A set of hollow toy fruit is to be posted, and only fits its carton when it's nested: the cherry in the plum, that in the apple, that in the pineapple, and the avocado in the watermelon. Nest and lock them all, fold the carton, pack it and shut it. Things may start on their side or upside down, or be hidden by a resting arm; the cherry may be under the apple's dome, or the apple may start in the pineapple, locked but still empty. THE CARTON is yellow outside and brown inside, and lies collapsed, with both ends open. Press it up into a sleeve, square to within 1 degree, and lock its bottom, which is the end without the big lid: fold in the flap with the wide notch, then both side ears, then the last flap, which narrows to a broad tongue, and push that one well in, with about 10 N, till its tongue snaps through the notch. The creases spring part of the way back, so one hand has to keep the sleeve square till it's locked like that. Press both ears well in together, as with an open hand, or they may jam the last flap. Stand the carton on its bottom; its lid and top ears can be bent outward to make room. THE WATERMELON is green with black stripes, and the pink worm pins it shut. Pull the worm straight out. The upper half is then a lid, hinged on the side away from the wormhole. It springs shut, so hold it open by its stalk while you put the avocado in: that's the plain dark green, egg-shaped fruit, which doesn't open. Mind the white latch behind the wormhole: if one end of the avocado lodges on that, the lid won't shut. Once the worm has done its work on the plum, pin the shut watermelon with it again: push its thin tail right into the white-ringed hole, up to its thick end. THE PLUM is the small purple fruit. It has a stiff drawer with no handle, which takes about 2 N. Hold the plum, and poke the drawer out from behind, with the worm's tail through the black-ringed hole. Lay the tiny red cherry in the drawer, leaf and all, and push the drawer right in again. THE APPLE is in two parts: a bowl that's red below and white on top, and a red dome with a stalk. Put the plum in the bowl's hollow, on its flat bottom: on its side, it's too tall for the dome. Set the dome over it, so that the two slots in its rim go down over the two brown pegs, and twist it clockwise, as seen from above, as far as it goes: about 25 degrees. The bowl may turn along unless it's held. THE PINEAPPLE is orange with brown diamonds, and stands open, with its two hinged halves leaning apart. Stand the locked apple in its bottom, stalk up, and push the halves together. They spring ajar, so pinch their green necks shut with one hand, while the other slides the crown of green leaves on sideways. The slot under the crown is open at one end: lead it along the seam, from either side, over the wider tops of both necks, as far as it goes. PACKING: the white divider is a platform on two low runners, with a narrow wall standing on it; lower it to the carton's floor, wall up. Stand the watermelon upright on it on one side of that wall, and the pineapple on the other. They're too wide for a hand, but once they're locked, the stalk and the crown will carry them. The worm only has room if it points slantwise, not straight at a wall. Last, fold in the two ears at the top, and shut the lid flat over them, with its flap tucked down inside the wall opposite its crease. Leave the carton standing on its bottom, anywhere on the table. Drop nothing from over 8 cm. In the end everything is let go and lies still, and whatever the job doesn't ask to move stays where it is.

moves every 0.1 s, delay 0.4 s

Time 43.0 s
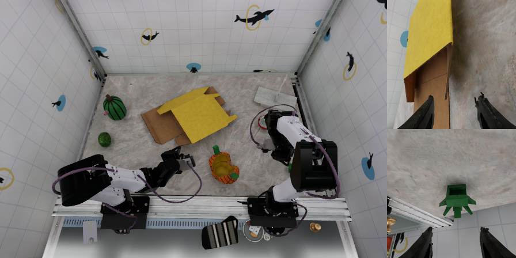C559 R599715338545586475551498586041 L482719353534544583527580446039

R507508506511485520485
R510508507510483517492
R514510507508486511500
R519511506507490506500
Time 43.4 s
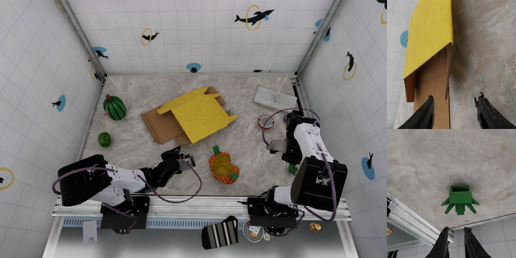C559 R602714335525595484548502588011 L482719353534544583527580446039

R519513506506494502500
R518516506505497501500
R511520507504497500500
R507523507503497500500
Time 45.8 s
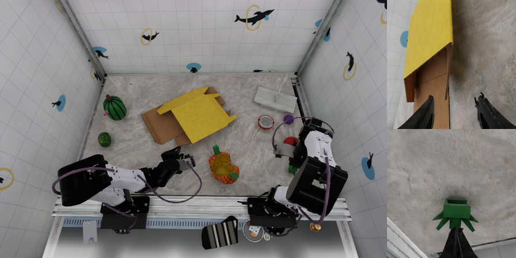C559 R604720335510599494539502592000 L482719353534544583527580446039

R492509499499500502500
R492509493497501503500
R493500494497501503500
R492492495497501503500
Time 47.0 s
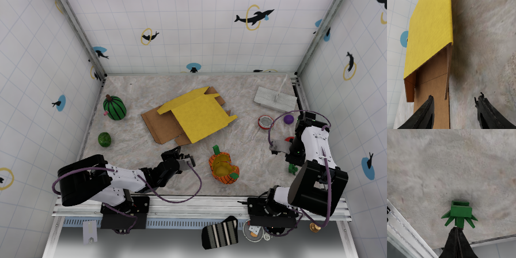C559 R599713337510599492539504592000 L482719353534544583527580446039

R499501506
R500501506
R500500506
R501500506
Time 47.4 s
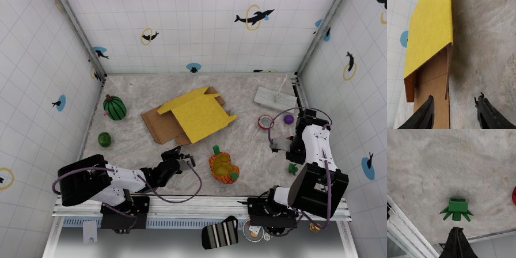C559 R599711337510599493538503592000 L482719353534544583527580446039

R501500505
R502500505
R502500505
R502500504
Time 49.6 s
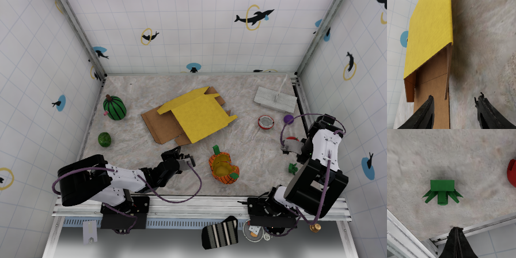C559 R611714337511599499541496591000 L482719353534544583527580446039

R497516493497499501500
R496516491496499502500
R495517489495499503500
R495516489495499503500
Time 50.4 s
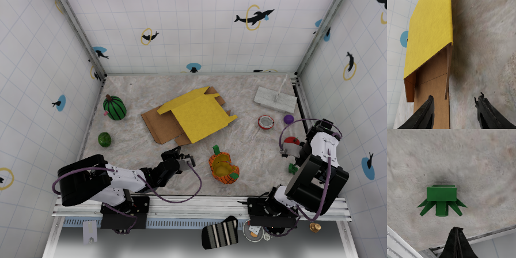C559 R611720336511599498541497591000 L482719353534544583527580446039

R496508491496499502500
R496508491497499502500
R496507492497499502500
R498505494
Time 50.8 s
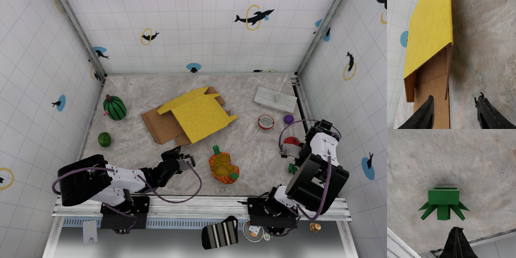C559 R611721336511599498541498591000 L482719353534544583527580446039

R499502498
hold
hold
hold
R497500501500501500500
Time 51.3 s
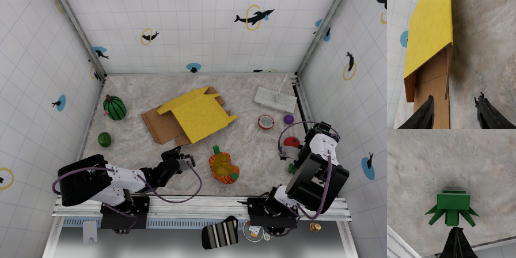C559 R610723334509599496540500592000 L482719353534544583527580446039

R495500502500502500500
R493500503
R492500503
R490500503
R490499503
R490499503
R490499503
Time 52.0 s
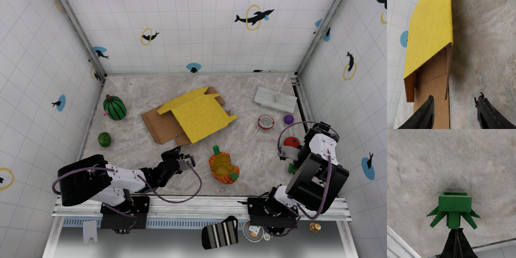C559 R609723334509599495540501592000 L482719353534544583527580446039

R490498503
R490498502
R490498502
R490498502
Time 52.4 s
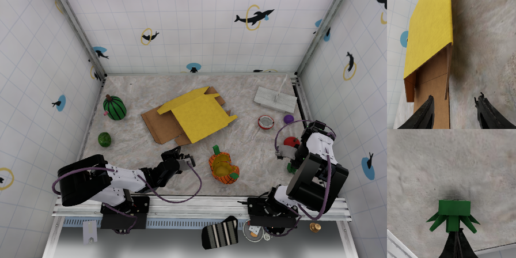C559 R607724335509599495540501592000 L482719353534544583527580446039

R489497502
R489497501
R489497501
R490497501499501500500
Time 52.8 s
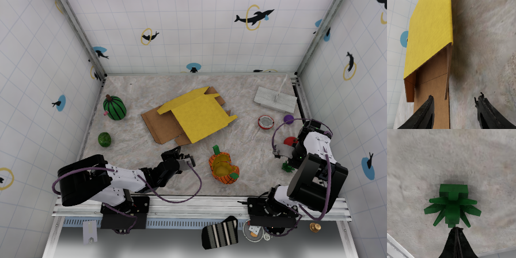C559 R605724337509599495540501592000 L482719353534544583527580446039

R490497494496502501500
R490497487494503502500
R490487487494503502500
R490477491495502501500
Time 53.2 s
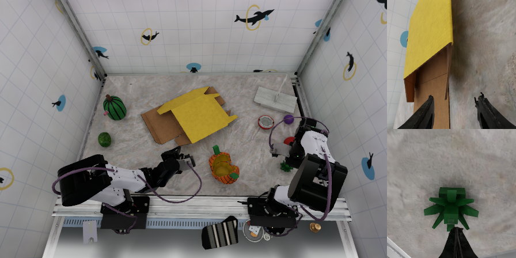C559 R602724338509599496539500592000 L482719353534544583527580446039

R492468501499501499500
R496461512504500498500
R497469509504501498500
R497479502502502499500
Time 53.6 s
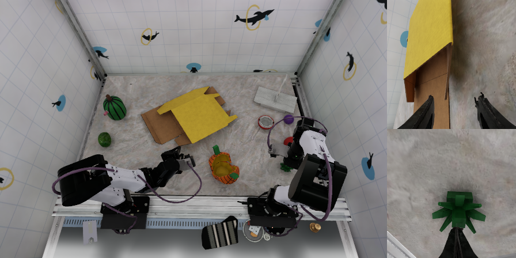C559 R600723336508599492540504592000 L482719353534544583527580446039

R496488497
R497489497
R498489499
R498489500
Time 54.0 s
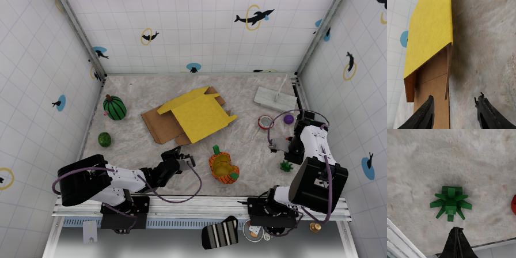C559 R599716339509599495539501592000 L482719353534544583527580446039

R499491501
R499494501
R500498499
R500499500
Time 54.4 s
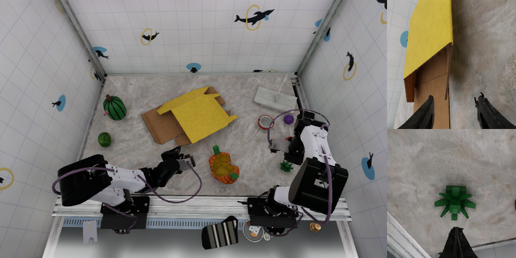C559 R599715339509599493540503592000 L482719353534544583527580446039

hold
hold
hold
hold
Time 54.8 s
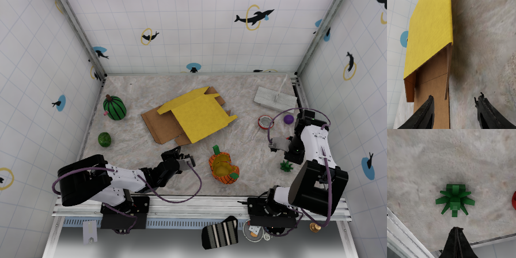C559 R598713339509599494541502591000 L482719353534544583527580446039

R490498512503499506500
R479495523506498514500
R479496522506498514500
R474498524505499519500
R469500526505498522500
R473500523504498519500
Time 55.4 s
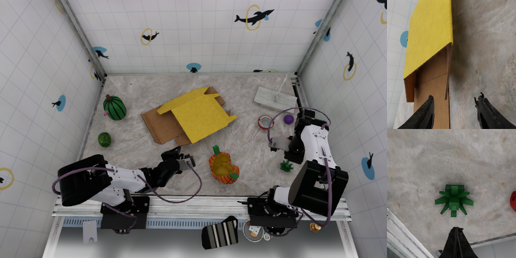C559 R597712340507600496540500592000 L482719353534544583527580446039

R470499526505498520500
R467497529506498523500
R473498525505499519500
R471498528506499521500
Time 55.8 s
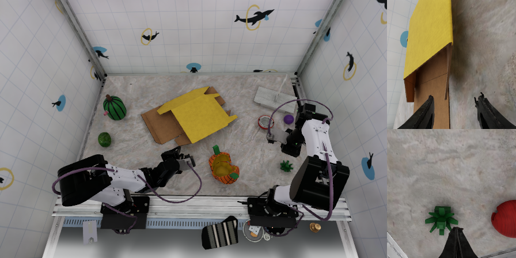C559 R591710348493600503539500592000 L482719353534544583527580446039

R468497532507498523500
R473497530507499520500
R471496533508499521500
R468494536510499523500
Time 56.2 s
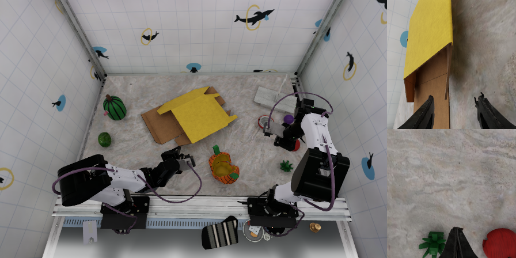C559 R584708354476597508537502593000 L482719353534544583527580446039

R473496532509499519500
R472495535509499521500
R470493537510499523500
R475494533509499520500
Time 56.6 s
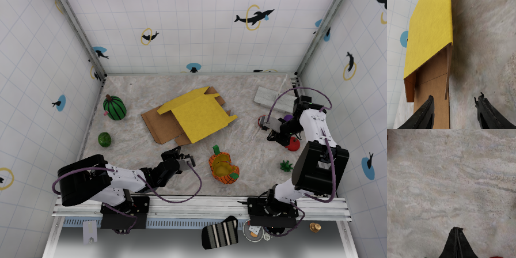C559 R577707361460591511535504594000 L482719353534544583527580446039

R472494535509499522500
R469491538510499524500
R474493534509499521500
R474492533510499521500
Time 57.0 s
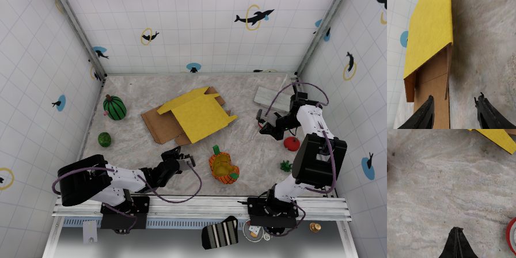C559 R569705369445582516533504594000 L482719353534544583527580446039

R476491531510499520500
R476491532510499520500
R482494526508499517500
R485494524507499515500
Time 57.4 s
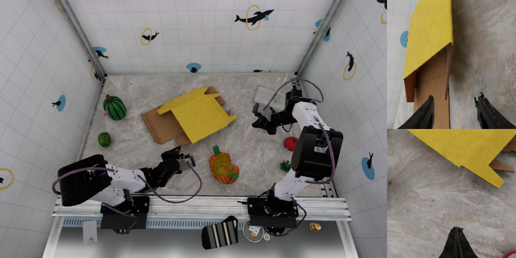C559 R562704377432570520532504595000 L482719353534544583527580446039

R487494522507499514500
R486494520506499513500
R487496518506498512500
R489496516506498511500
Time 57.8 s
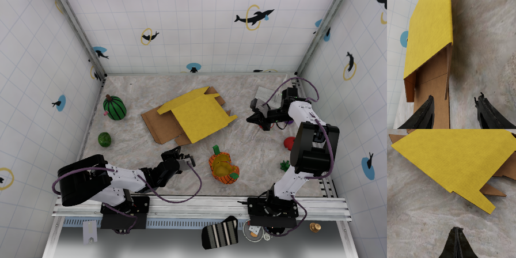C559 R557702383423559523531503595000 L482719353534544583527580446039

R490498516505499510500
R491497515505499510500
R491498515505499510500
R493500512504498508500
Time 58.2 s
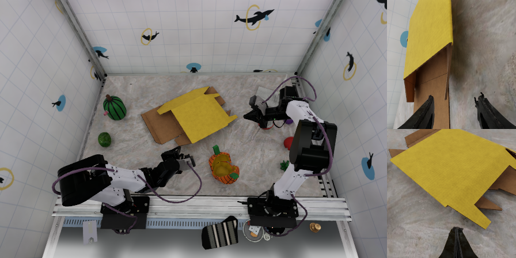C559 R553701386418552525531503595000 L482719353534544583527580446039

R495501509503498507500
R496501507503498506500
R497500507503499505500
R497501507503499505500
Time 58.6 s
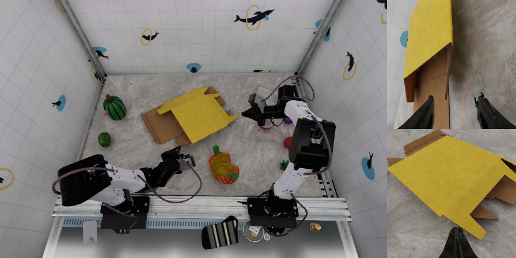C559 R552700389416547526531502595000 L482719353534544583527580446039

R497501506503499505500
R497502505503499504500
R498501502502499502500
hold
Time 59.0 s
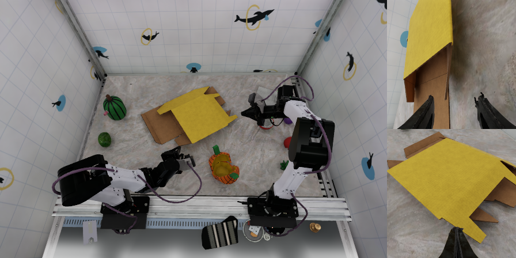C559 R551700390415545526530503595000 L482719353534544583527580446039

R499502498
R500503498
R500503498
R500503498
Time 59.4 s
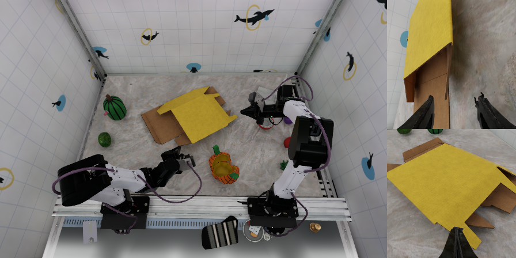C559 R551700391413542527530501595000 L482719353534544583527580446039

R500503498
R500503498
R500503498
R500503498
R500502499
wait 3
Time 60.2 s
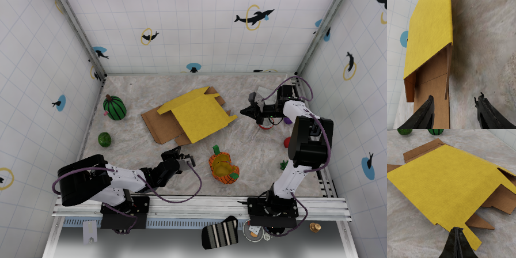C559 R550700391413541527529500596000 L482719353534544583527580446039

L508495504502500497500
L516490507503499495500
L517493514502499495500
L517495521502499496500
L514499524502499496500
L512503525502499498500
L513502523502500498500
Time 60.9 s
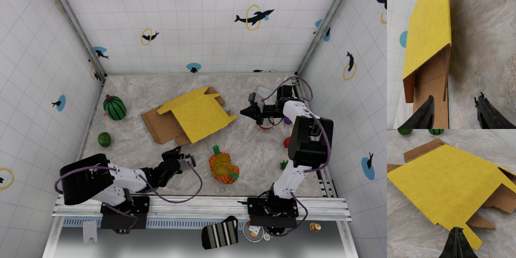C559 R550700391413541526529501596000 L484719353534544583527580446039

L514500523503501497500
L514499522503501497491
L513500521503501497491
L513501520502501498490
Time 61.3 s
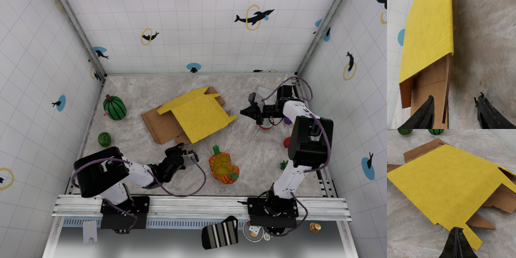C559 R550700391413541526529501596000 L486722359532545583529579446039

L512501520502501498495
L510501519502501498491
L509502517502501498493
L508501516502501499489
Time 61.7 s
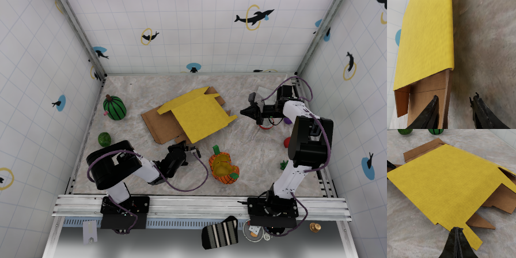C559 R550700391413541526529501596000 L488725364531545584529579447029

L508501516502500499493
L507499513502500499484
L505499509501501499487
L504501505
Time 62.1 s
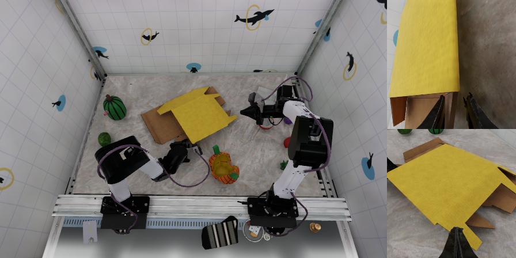C559 R550700391413542527529501596000 L489727369531545584529579446018

L501509500497502501500
L502508500
L502507500
L505513495495505501499
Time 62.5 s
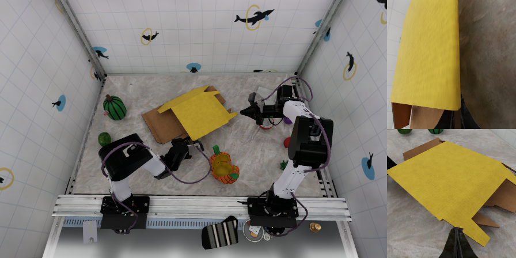C559 R550700391413542527529501596000 L491725373531541586532581450002

L509520490491509502499
L501516489487512501499
L493512488482515499499
L486508486478517497499
L481507482476518497499
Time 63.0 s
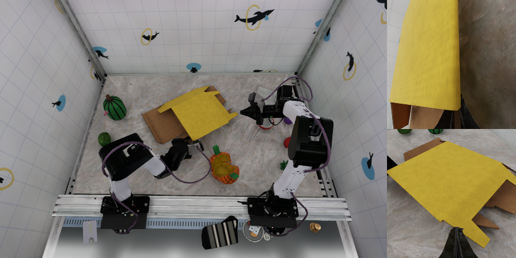C559 R550700391413542527529501596000 L491725373531541585531581450002

L480506480477518497499
L481505478478518497499
L484505478478519498499
L486504479479519498499
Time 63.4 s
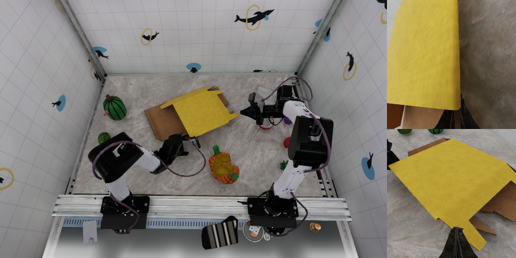C559 R550700391413542527529501596000 L489723375542548577530573439002

L488502482479519498499
L488501483479519497499
L489500482479519497499
L490500481478519498499
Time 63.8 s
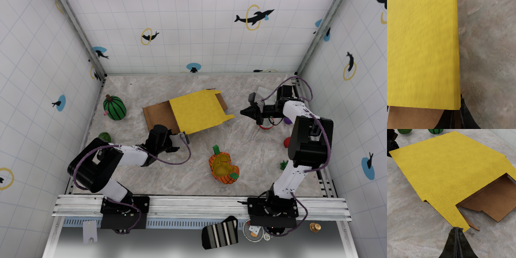C559 R550700391413542527529501596000 L481721375553557563526560424002

L491501481478519498499
L492503481477519498499
L490506480476518499499
L490506479475518499499
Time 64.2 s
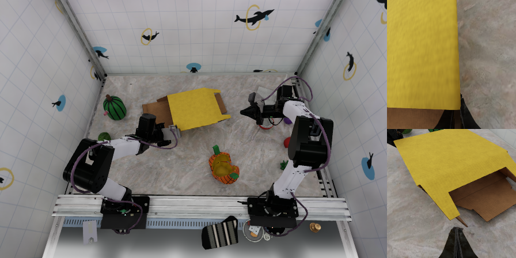C559 R550700391413542527529501596000 L475719377561563548519547414002

L491505479474517499499
L491505478473517500499
L492504476473517500499
L491503475472517500499
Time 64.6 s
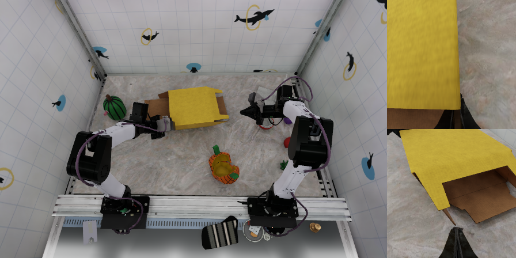C559 R550700391413542527529501596000 L470716381568567531509534406002

L493503477476514500499
L495503478480510501499
L498502477483508501499
L499502480485506501499
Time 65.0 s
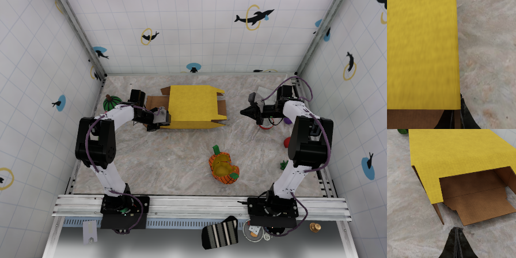C559 R550700391413542527529501596000 L467715386570570511496520402002

L498502483487505501499
L498503485488504501499
L497502486489503501499
L499504484489502501499
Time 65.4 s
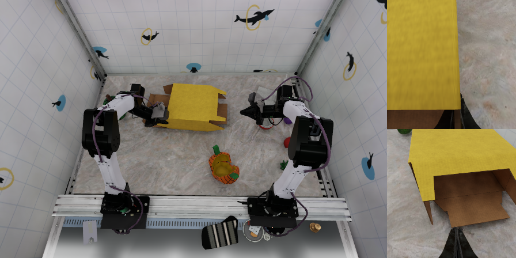C559 R550700391413542527529501596000 L466715388571571499488511401002

L499506481489502501499
L499505481489502501499
L499505481489502501499
L499504481489502501499
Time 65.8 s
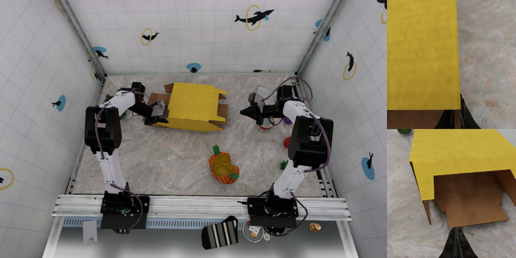C559 R550700391413542527529501596000 L465716389570571496485509401002

L499503481490501501499
L499502481490501501499
L499502482490501501499
L499502483491501501499
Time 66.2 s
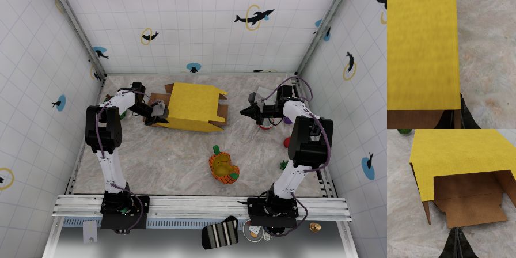C559 R550700391413542526529501596000 L465716389570571495485508401002

L500502486492500501499
L500501490494500500499
L500501493496500500499
L500501496
